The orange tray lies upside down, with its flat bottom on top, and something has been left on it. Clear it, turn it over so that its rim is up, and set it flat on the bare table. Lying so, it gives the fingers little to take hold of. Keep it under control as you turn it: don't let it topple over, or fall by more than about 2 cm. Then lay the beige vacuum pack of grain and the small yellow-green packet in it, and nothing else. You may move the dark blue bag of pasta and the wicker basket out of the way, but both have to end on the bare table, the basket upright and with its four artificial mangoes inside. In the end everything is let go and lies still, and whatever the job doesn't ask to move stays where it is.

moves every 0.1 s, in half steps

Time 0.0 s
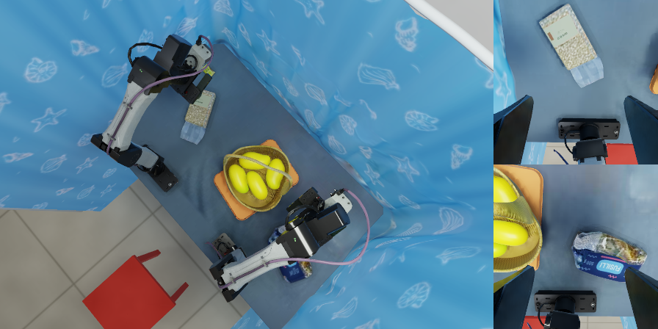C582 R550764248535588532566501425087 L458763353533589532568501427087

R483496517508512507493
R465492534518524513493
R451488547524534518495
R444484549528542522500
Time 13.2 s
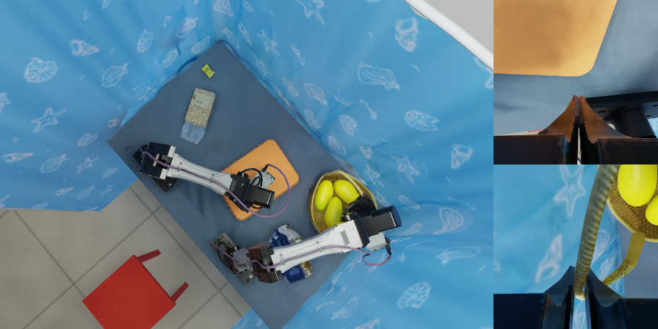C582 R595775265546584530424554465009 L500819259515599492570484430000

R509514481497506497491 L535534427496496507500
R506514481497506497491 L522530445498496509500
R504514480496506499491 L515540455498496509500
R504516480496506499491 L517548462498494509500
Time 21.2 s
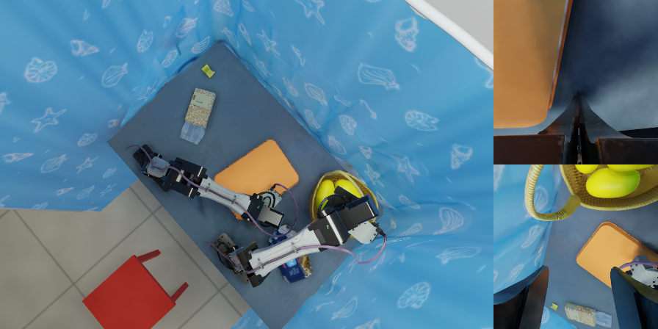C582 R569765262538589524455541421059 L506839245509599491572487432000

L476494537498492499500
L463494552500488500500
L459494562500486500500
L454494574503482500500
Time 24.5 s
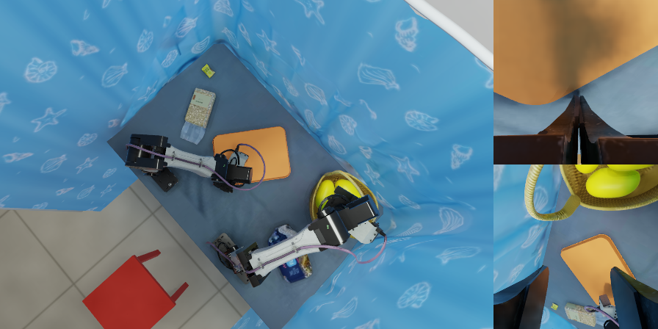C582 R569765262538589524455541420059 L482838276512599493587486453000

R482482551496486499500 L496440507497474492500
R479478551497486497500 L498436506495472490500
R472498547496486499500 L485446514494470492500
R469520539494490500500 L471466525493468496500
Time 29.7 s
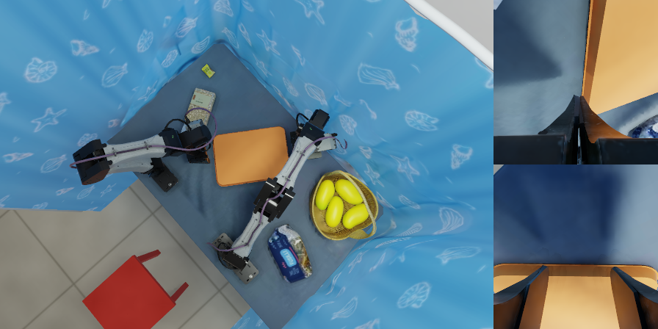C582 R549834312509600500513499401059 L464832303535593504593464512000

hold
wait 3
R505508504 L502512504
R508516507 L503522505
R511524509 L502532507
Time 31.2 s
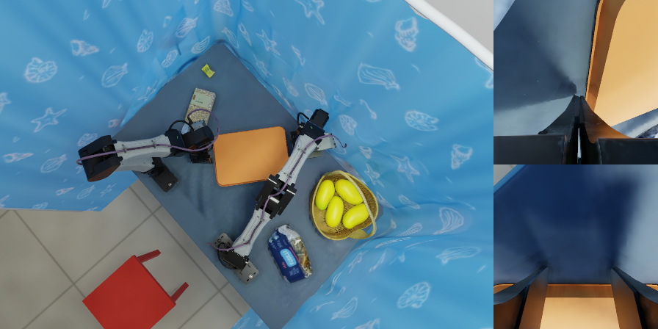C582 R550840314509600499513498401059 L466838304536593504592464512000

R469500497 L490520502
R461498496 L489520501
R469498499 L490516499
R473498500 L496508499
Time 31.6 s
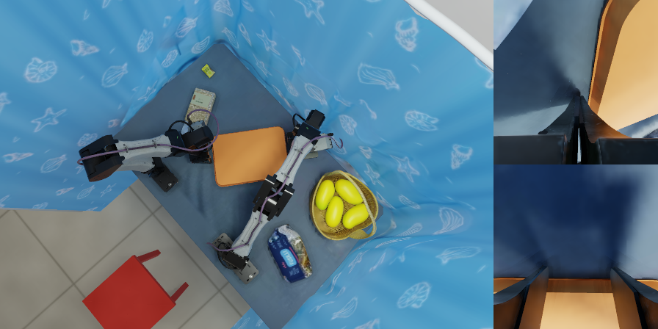C582 R546840314509600500514498401059 L465839304536593504593464512000

R474498499 L497506500
R470498498 L496506499
R466498497 L494506498
R464500495 L494506498
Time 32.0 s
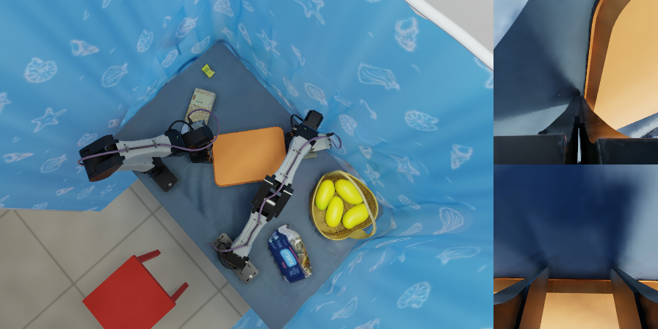C582 R546840313511599501514499401059 L465839304536593504592463511000

R464500495 L494506498
R464500495 L494506498
R464500495498502506500 L494506498
R464500495498502506500 L494506498
R464500495498502506500 L494506498
R463500494498502506500 L494506498
R466500494498502506500 L494506498
R463500494496502507500 L494506498
R464500495496502507500 L494506498
R476502497499502504500 L507502498
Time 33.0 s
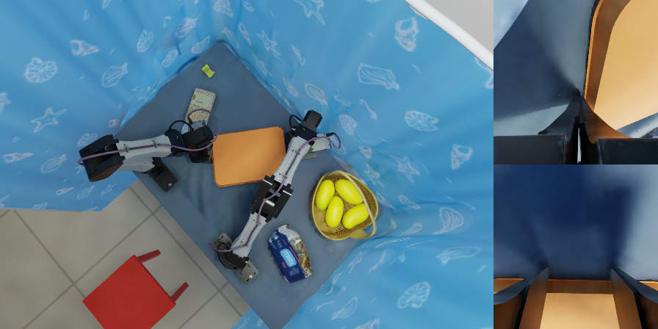C582 R546840314512599501514499401059 L465839304536593504592463511000

R489502498499502502500 L520498501
R489504498 L527496502
R487502499 L536492505
R486504498 L537488506504498493500
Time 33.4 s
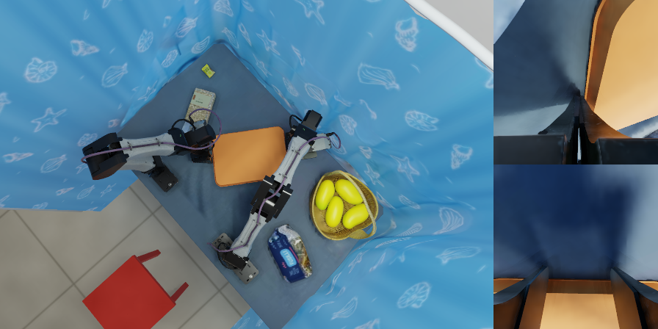C582 R546840314513599501514499401059 L466839304533595502594467512000

R486502498 L540484506505498488500
R483504498 L539470507506498478500
R483502498 L539458507508498470500
R483504498 L540432506508498457500
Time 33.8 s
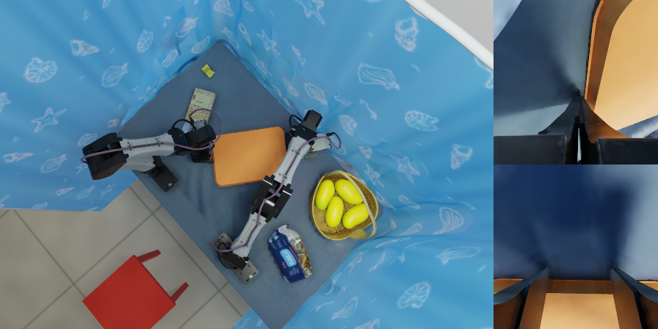C582 R546840314514599501514499401059 L466839304535594503593465511000

R483504498 L543402508510498445500
R487504497 L546408508508498451500
R487502497 L549398505505500449514
R487502497 L548390502505500443512
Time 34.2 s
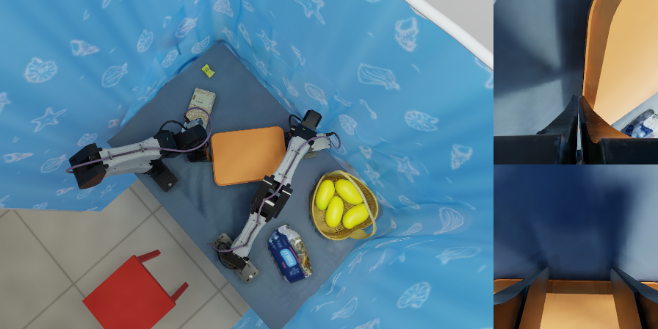C582 R546840314514599501514499401059 L466831305548588507587452511006

R486504495 L548398502505502446510
R486504495 L561384506506502439509
R484504494 L564380505504502440509
R483504496499500507500 L564380508505502443507
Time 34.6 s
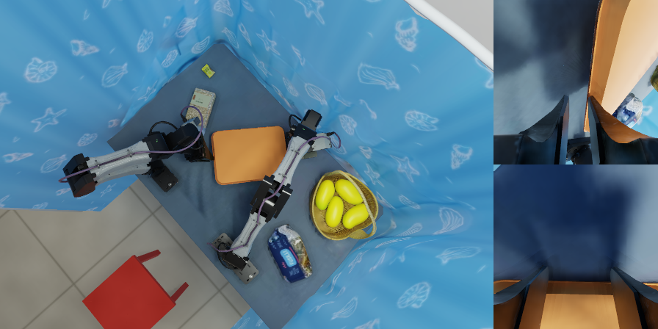C582 R547840314515599501514499401059 L467824304560580508579439510018

R481504494499500507500 L579364510508502436500
R480504493499500507500 L589352514509500431500
R480504493498500509500 L585358515508500436500
R477504493498500509500 L581366517508498438500
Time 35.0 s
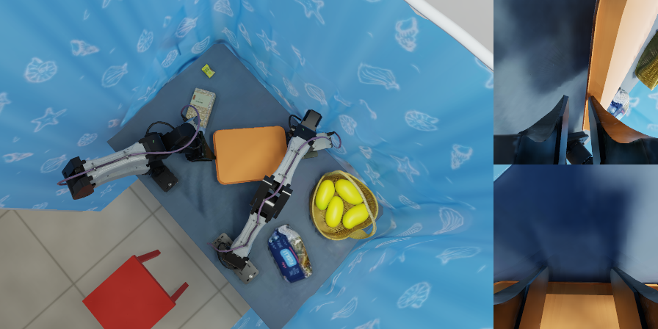C582 R548840314518598502513499401059 L470820304567574507574433510019

R473504492498500511500 L573374516509498444500
R470504492498500514500 L578364517512498441500
R468504491497500516500 L574370519512498444500
R467504490497498516500 L571374519510498445500
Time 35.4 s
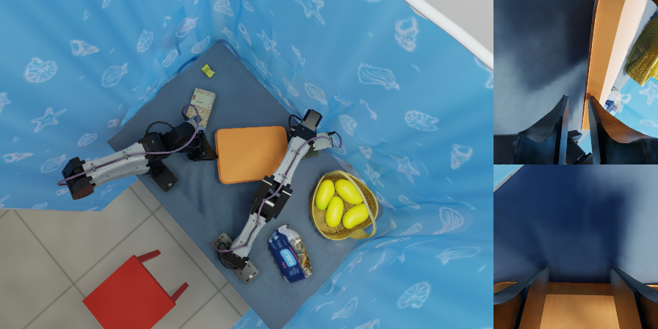C582 R549840315520598502513499401059 L472817304570571507571430510019

R464504490497498519500 L585356518511498438500
R462504488497498519500 L579362519512498441500
R460504489497498519500 L575366517512498444500
R455506488496498520500 L582356518513498437500
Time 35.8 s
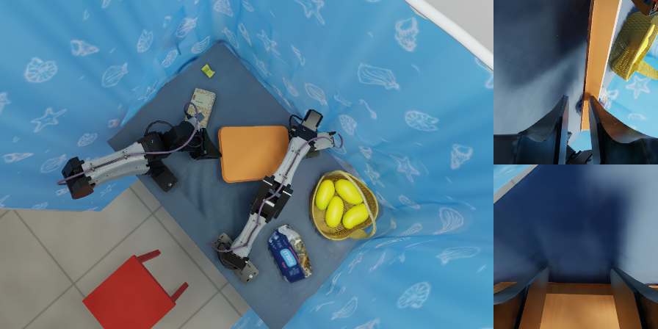C582 R550839315522598502513500401059 L476812305576564508564423508019

R452506488496498523500 L572370515510498443500
R450506488496498523500 L573368516510498443500
R445506487495498524500 L581368517509498441500
R445506487495498524500 L588368515507496443500
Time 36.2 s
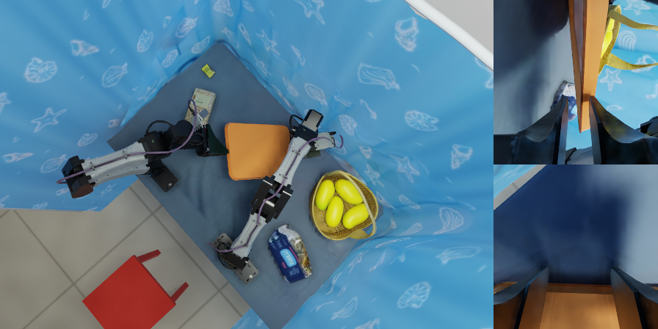C582 R551839315523597503512500401060 L483801306587549510548413505020

R447506485495498524500 L586376514508496446500
R445506484495498524500 L585390515506496447500
R447506485495498524500 L582400518506494447500
R448506484493498523500 L566416518504492456500
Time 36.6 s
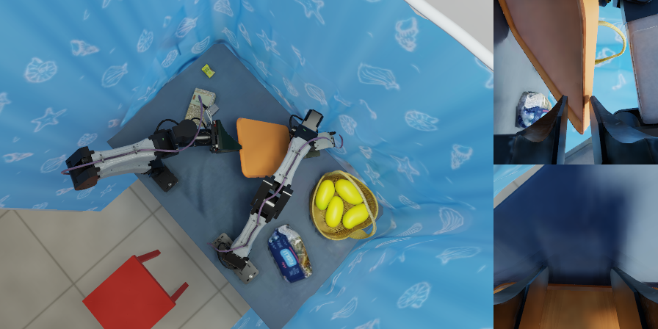C582 R551839315522598503512501401060 L498787308597523509523403501020

R448506484493498523500 L561426516504492456500
R449506485494498522500 L553434515503492457500
R453506483493498520500 L542444513502494464500
R461506484494498516500 L522452508501494469514
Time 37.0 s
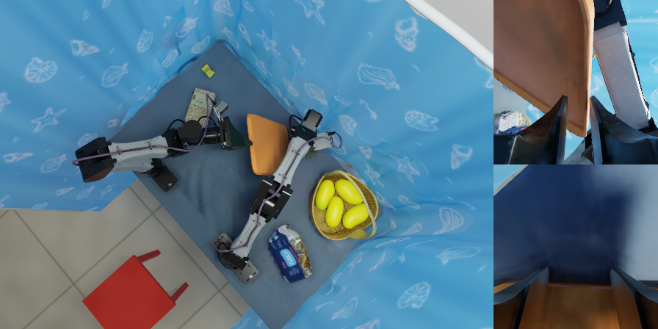C582 R548839315518598503512501401060 L506780309599506510506400499023

R465504485494498516500 L509464505500494476513
R471504485494498513500 L506458502500494476525
R483504486495498509500 L507448504500496473517
R499504489 L506452502498496477510
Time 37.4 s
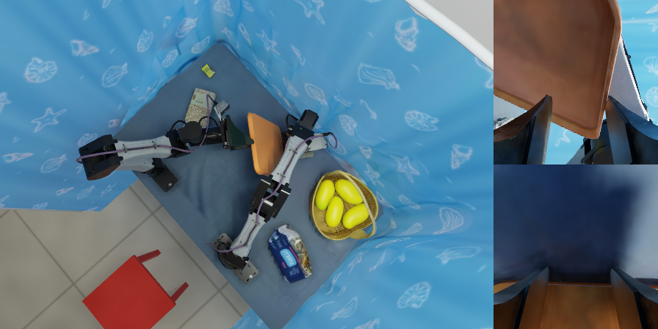C582 R542840314510599501514500401060 L507780310599501511501400498050

R515502495 L504444501500496476518
R517502496 L503440500500496476518
R521502497 L503440500498498477511
R523502498501500493500 L503440500497498479518
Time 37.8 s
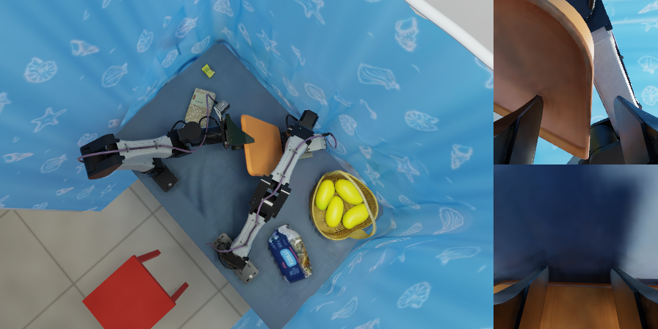C582 R541840314509600501514500401060 L508778310599497511497400497071

R521500500501500493500 L503436500497498482517
R520502499501500493500 L503434500497498482510
R517500502501500493500 L503436500499498483500
R514502502 L503436500499498483500
R514500502 L503436500499498483500
R514500502 L503436500497498482500
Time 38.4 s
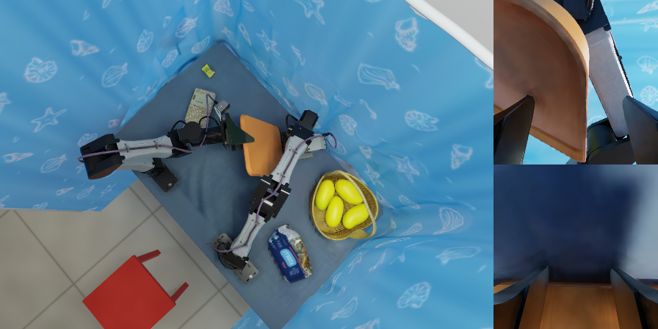C582 R541840314509600501514500401060 L508778310599497512497400497084

R514500502 L503436500497498482500
R514500502 L500442500499498483500
R514500502 L498458499501498487500
R514500502 L496474499499500492500
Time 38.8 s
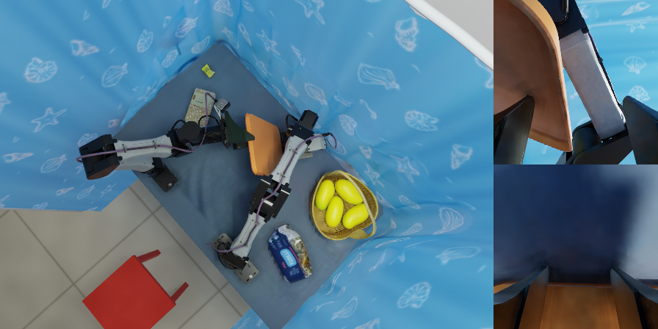C582 R541840314509600501514500401060 L508771310599491513491400498084

R514500502 L498486499
R514500502 L500492500
R514500502 L500494500
R514500502 L500496500
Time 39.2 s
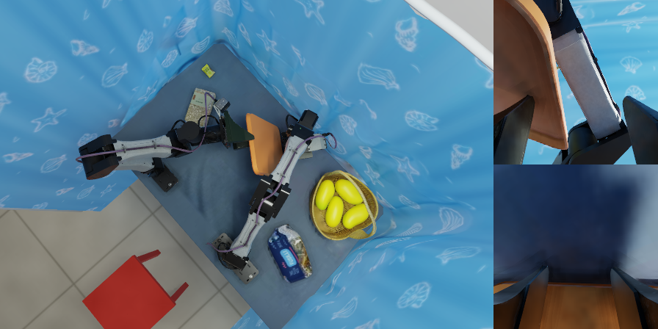C582 R541840314509600501514500401060 L508770310599490513490400499084

R514500502
R514500502
R514500502
R514500502
R514500502
R514500502 L506530500498500517500
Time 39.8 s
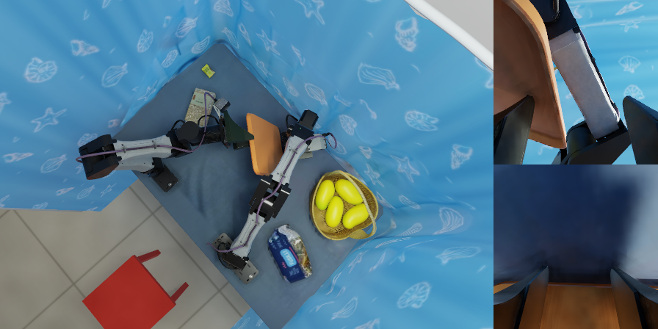C582 R541840314509600501514500401060 L508769310599489513489401499084

R514500502 L508556499497500534500
R514500502 L514566502495500549500
R514500502 L517574502493500560500
R514500502 L514574499493500566500
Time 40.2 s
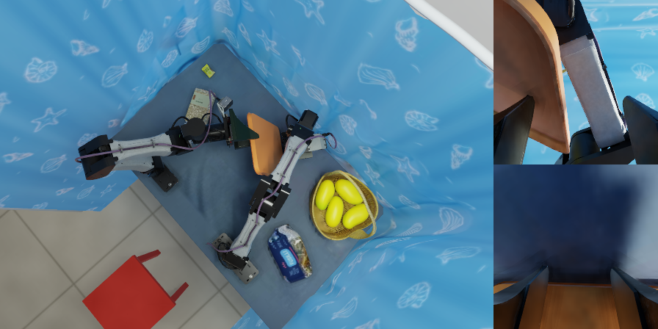C582 R541840314509600501514500401060 L511771311599503513503400501084

R514500502 L510580498494500571500
R514500502 L500590497492500576493
R514500502 L494598498493500578493
R514500502 L484610497490500581478
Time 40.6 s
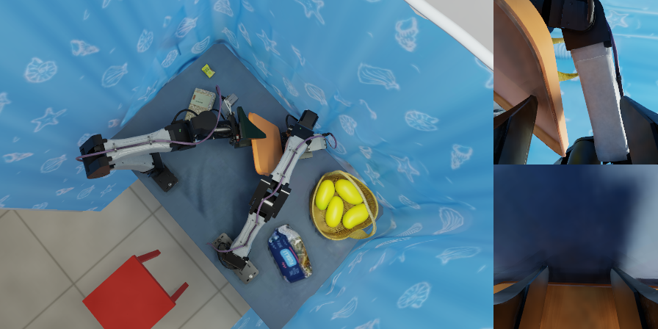C582 R541840314509600501514500401060 L514772311596527512527404504075

R514500502 L473614495492500583482
R514500502 L458610493492500583474
R514500502 L447600491493500581484
R514500502 L428592488492502573477
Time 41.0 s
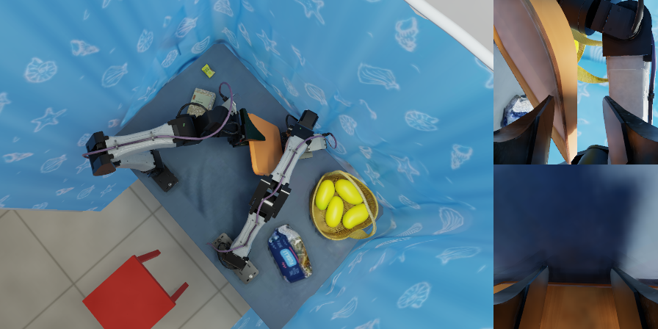C582 R541840314509600501514500401060 L511777311584553510553415508043

R514500502 L420584486495502564486
R514502502 L425578485495502551492
R514500502 L430558489498502536500
R514500502 L436540492500502521500
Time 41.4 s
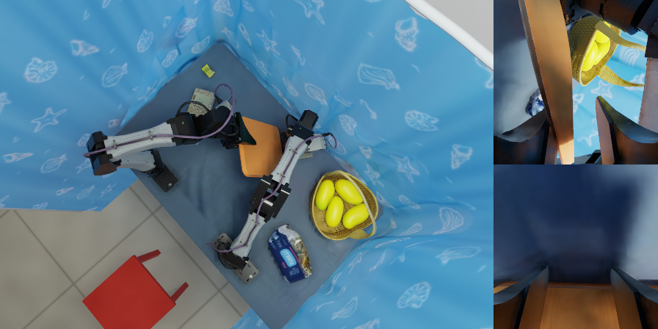C582 R541840314509600501514500401060 L504783309574567508566426510032

R514500502 L441528491502502513500
R514500502 L444530491502502510500
R514500502 L450538494501502511500
R514500502 L453542496499502513500
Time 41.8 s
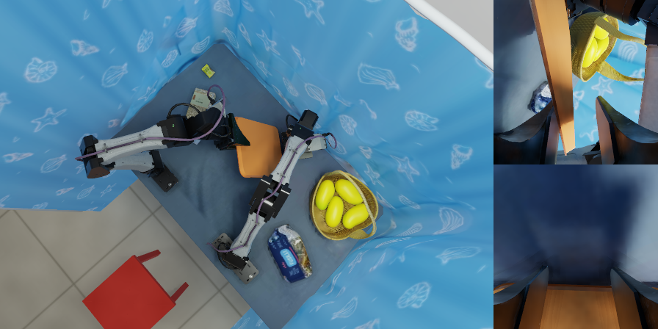C582 R541840314509600501514500401060 L500781308576565509564424509032

R514500502 L456540496498502511500
R514500502 L457536494499502510500
R514500502 L463534491499502510500
R514500502 L471534491498504511500
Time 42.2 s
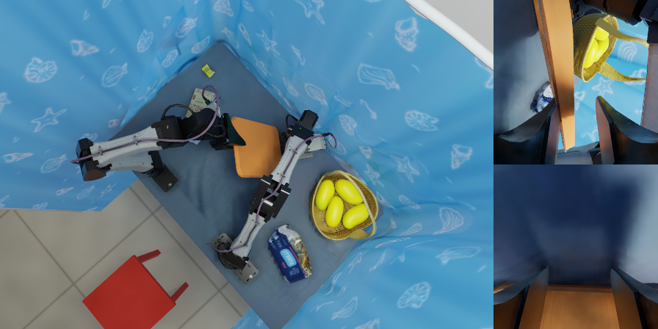C582 R541840314509600501514500401060 L496781309576564511563423509032

R514500502 L477536493497504513500
R514500502 L478538494498504514500
R514500502 L478538494498504514500
R514500502 L478538494498504514500
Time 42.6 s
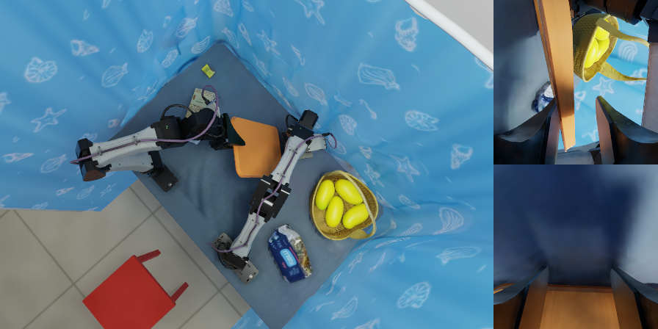C582 R541840314509600501514500401060 L496782309576564511564423508032

R514500502 L480534493497504513500
R514500502 L484524494496502510500
R514500502 L490512494498502506500
R514500502 L495504496
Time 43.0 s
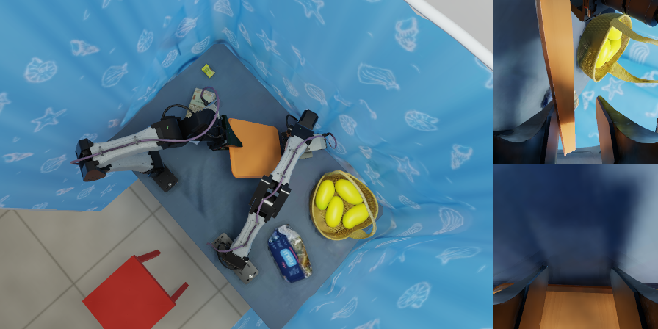C582 R541840314509600501514500401060 L494786308573568509568427508032

R514500502
R514500502
R514500502
R513502501
R507500501500500497500 L501498498501500498468
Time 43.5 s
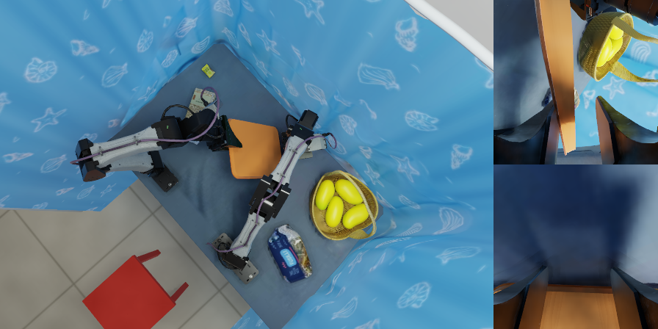C582 R541840314509600501514500401060 L493786308572569509568427508024

R500500500499502502500 L500498500501500498468
L482476493500494500484
L466452487500490500487
L464448487500488500487
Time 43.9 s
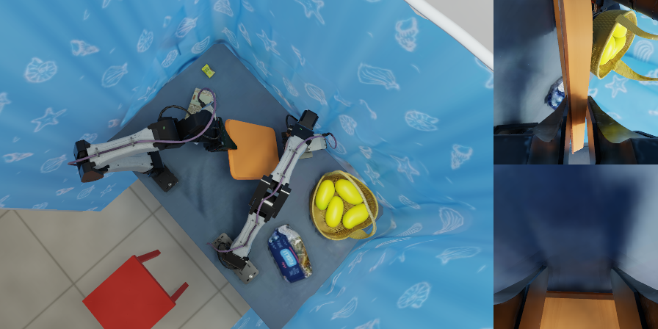C582 R541840314509600501514500401060 L490785306571570509569429509014

R519466503507502498500 L459428480501484496487
R536434505514502496500 L456416478501478493490
R552400508526502491500 L450408469501474490490
R563370515537502485500 L445404468501470490490
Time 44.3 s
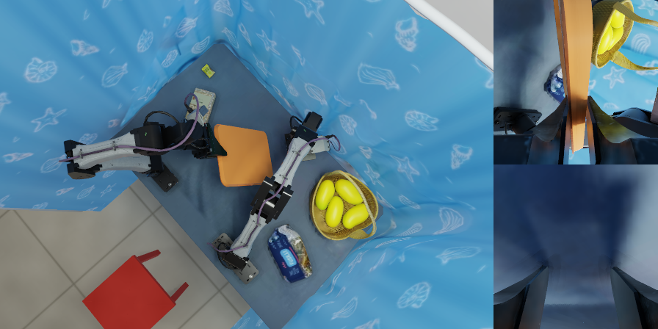C582 R545837311509600501512500401060 L482775299571569511568428510014

R560352523545500481500 L465430488527496497490
R553346530550498480500 L484458510553522506490
R542374531543496481500 L499480528560530510490
R539390528540494484500 L505486525576548513490
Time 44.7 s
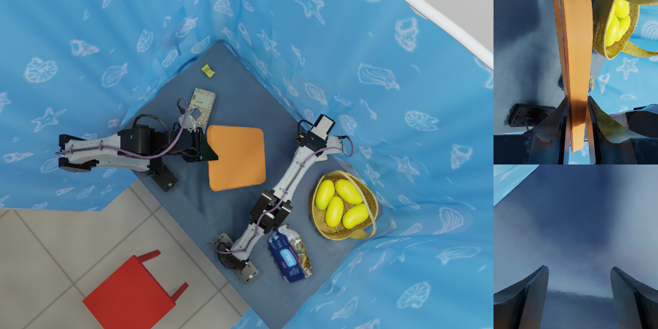C582 R553821312517597515511514402060 L476769296571569515570430488014

R542394528540494482500 L510482519585562515490
R540396527540494482500 L512478516580560511490
R544378528542496479500 L514476515583566511490
R547366531545496476500 L512478516589568511490
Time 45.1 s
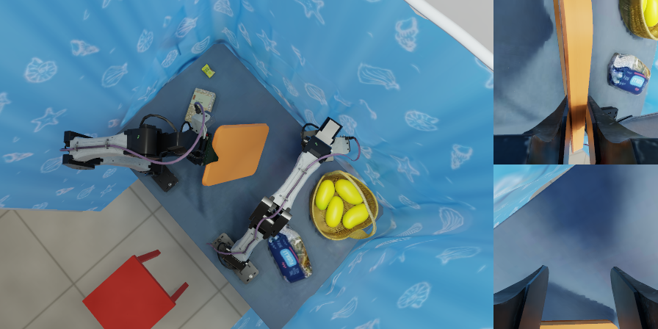C582 R558813312521595524512522403060 L477770297569571516565450443014

R545374531542496476500 L511474518581562507490
R533394532537494479500 L513474519591570511490
R525410532531494482500 L514474520602580514490
R516420533529494485500 L517472520613590519490
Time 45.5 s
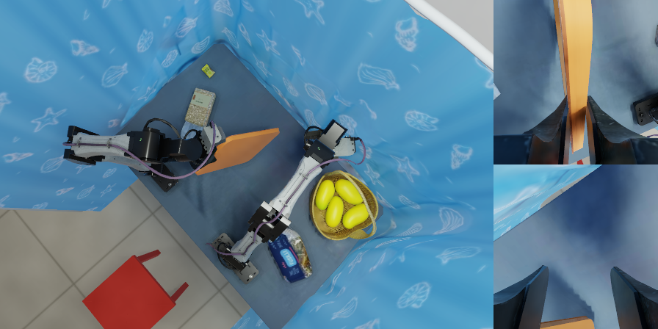C582 R561808312524592530513527405060 L477770297569571515536485408014

R515424532527496487500 L517474523619594519490
R516424530526496485500 L515474526622596518490
R518424531526496485500 L513472527625596518490
R516430527525496487500 L515474529626596520490
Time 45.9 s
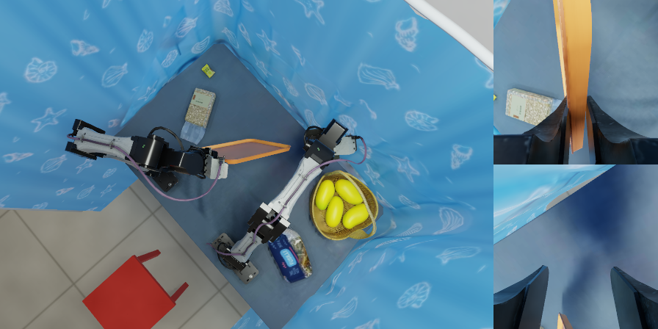C582 R561804314526590535515532406060 L478768296570569515482537409014

R514446520519498490500 L515478529626596520490
R508474509511500494500 L515484529626594522490
R503498505 L512482526628596521490
R499512502 L527498526594568510490
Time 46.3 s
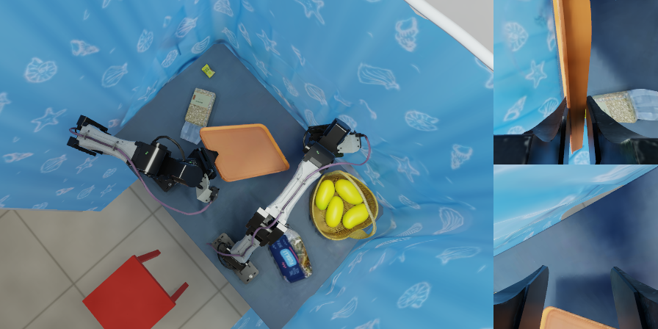C582 R563797316530585542517539409060 L479770296569571516438569461014

R497516497 L543518530560538502490
R497516497 L562534530532514494490
R497516497 L560516523517504486490
R495516496 L566518512509502484490
